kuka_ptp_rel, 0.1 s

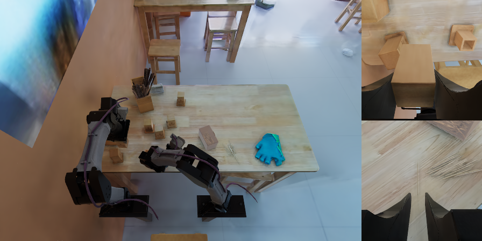R joints 63 114 71 -69 57 111, 241 -29 57, 67 -55 -50, -61 -79 6, 19. L joints 4 82 76 -68 2 8, 263 249 169, 26 -2 -97, -7 -100 0, 43. Camera -126 -45 990, 52 1 -86, 0 -100 -1

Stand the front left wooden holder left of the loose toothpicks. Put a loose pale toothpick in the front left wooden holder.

R: PTP_REL {A1 0.00, A2 0.08, A3 0.18, A4 -0.48, A5 -0.06, A6 0.27}
R: GRIP(19.5)
L: PTP_REL {A1 -0.03, A2 -0.02, A3 -0.05, A4 0.08, A5 -0.06, A6 -0.10}
L: GRIP(26.5)
